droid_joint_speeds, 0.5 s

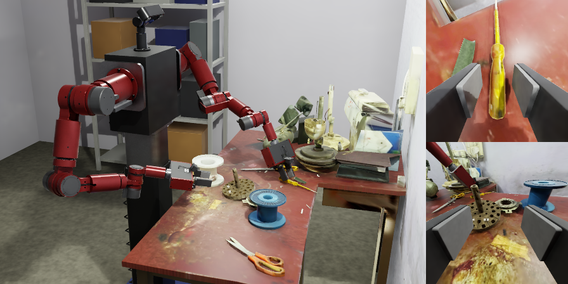R joints 91 -69 28 95 -78 -34 -80, 356 -184 101, 88 43 -19, 43 -90 -6, 56. L joints -130 -116 129 -38 4 54 -24, 616 100 34, 48 -22 -85, -42 -91 0, 35. Camera 948 -1737 860, -32 88 -34, 94 34 0

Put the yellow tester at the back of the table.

[0.00, 0.00, 0.00, 0.00, 0.00, 0.00, 0.00, 0.29, 0.30, 0.15, 0.07, -1.00, 0.04, 0.70, 0.09, 0.29]
